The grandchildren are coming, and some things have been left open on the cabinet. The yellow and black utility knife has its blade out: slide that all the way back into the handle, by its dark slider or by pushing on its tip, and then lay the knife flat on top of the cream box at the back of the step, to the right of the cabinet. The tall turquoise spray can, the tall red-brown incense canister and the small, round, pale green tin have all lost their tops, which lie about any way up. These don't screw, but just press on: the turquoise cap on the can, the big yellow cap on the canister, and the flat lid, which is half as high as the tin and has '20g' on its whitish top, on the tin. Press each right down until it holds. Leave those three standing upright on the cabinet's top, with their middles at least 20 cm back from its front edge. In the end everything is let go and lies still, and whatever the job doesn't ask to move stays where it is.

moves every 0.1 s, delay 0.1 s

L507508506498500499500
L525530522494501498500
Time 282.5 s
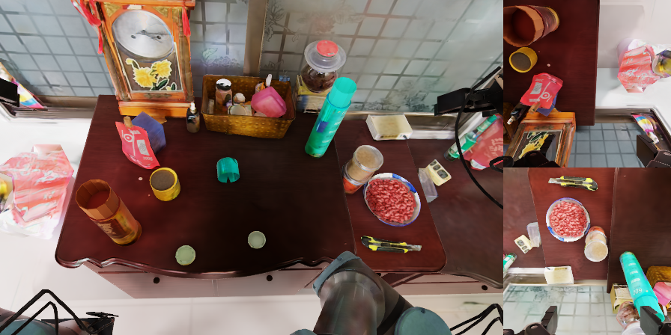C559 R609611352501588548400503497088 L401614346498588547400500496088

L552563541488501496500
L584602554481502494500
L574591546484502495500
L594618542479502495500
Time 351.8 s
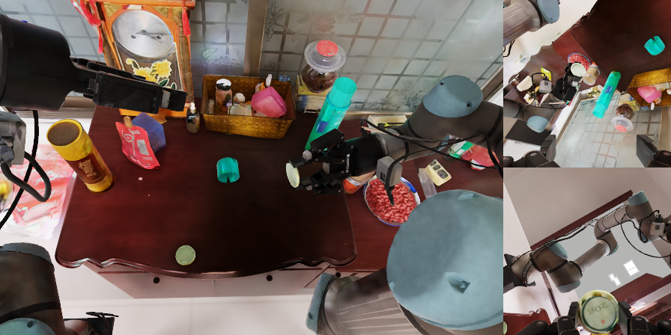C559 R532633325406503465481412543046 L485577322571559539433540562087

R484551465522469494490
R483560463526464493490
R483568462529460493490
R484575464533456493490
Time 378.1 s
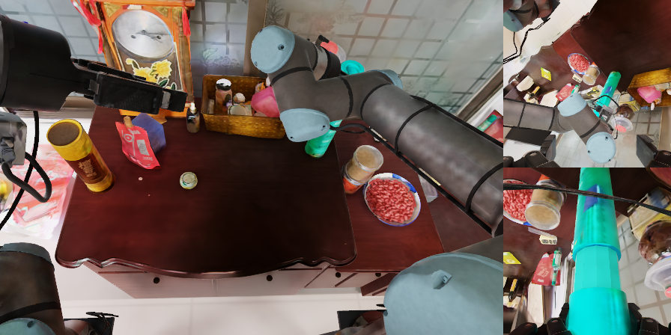C559 R574637397569558543447500585061 L485578322571559539433540562087

R500514500
R500516499
R500517499
R501517499
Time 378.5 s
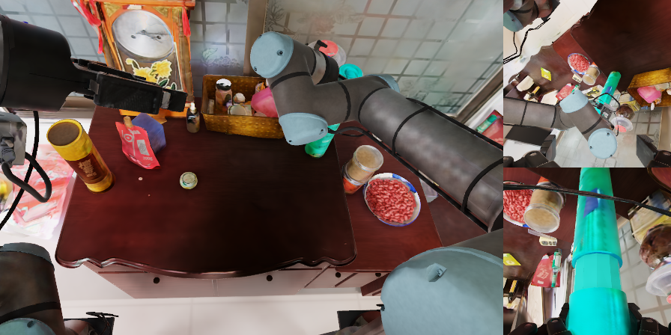C559 R574640397569558543447501585061 L485578322571559539433540562087

R500517500
R500517500
R500517500
R500517500
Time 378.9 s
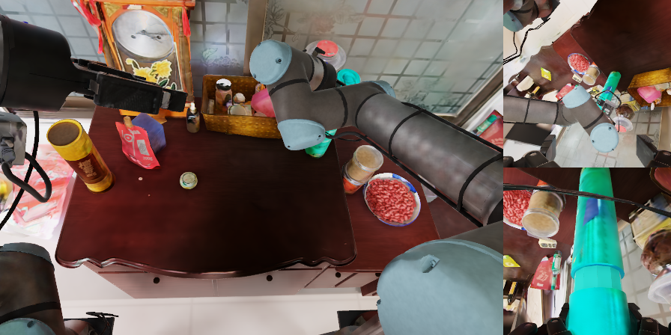C559 R574643397569558543447500585062 L485578322571559539433540562087

R501515499
R501512499
R501510499
R500508499
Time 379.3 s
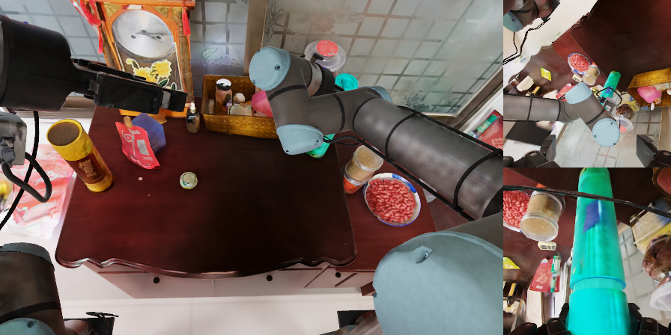C559 R574647397569557544447500585062 L485578322571559539433540562087

R500506500
R500505500
R500504500
R501504499
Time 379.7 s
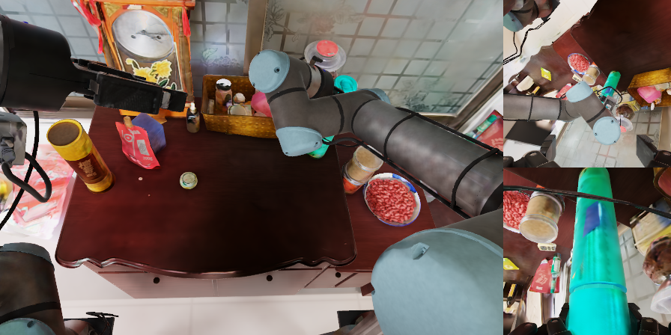C559 R574648397569557544447500585062 L485578322571559539433540562087

R501504499
R501504499
R500504499
R500504499
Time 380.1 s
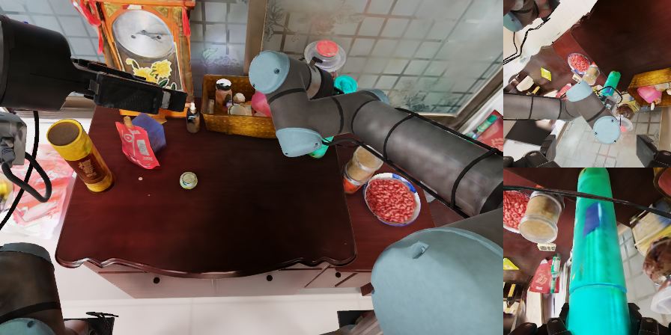C559 R574648397569557544447500585062 L485578322571559539433540562087

R500505499
R500505499
R500505499
R500502500
R500502500
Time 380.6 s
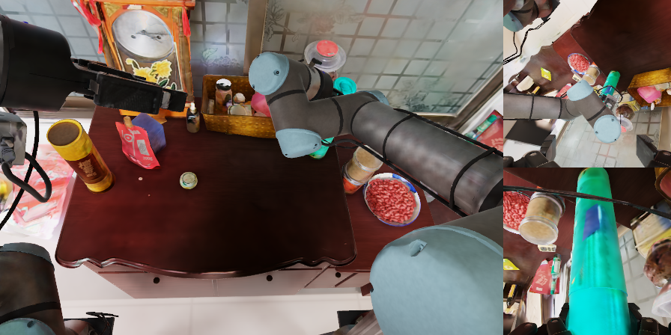C559 R574649397569557544447500585062 L485578322571559539433540562087

R500503500
R500503500
R500504499
R500504499
R500505499
R500505499
R500506499
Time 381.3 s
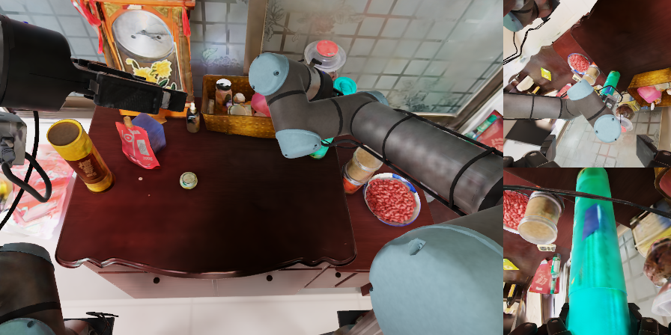C559 R574649397569557544447500585062 L485578322571559539433540562087

R500506499
R500507499
R500500500500500500490
hold
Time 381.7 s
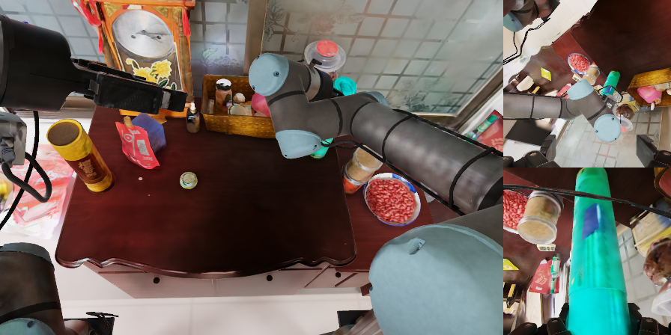C559 R574649397569557544447499585062 L485578322571559539433540562087

R500499500
R500498500
R500497499
R500496499
R500496499
R500494500
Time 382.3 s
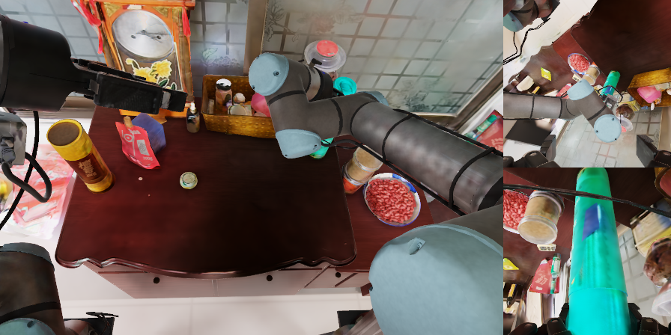C559 R574649397570557544447500585062 L485578322571559539433540562087

R500492500
R500488500
R500486500
R500488500
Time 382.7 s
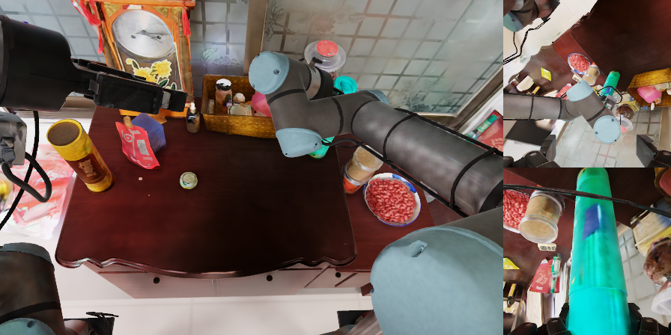C559 R574648397569557544447500585061 L485578322571559539433540562087

R500490500
R500493500
R500495500
R500496500
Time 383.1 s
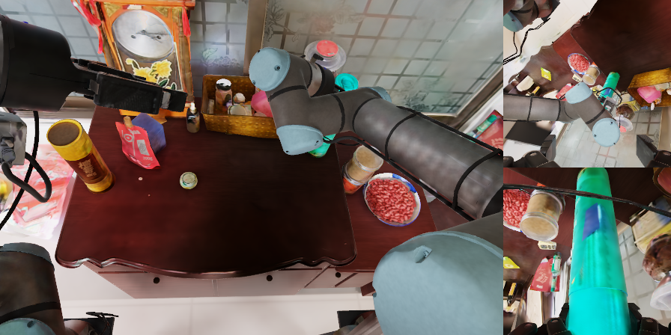C559 R574646397569557544447500585061 L485578322571559539433540562087

R500497500
R500497500
R500498500
hold
